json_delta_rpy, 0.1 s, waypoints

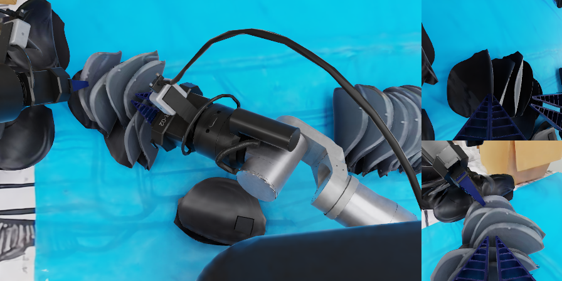R 444 134 107, 54 78 -32, 82 -57 0, 13. L 486 230 106, 41 -55 -73, -21 -83 51, 2. Camera 139 35 849, 28 -3 -96, -10 -99 0

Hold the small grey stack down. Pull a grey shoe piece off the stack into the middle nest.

{"right": {"position": {"x": -2.4, "y": -3.8, "z": -8.0}, "rotation": {"roll": -1.3, "pitch": 1.6, "yaw": -0.5}}, "left": {"rotation": {"roll": -0.1, "pitch": 0.5, "yaw": 0.5}, "grip": 0.00}}
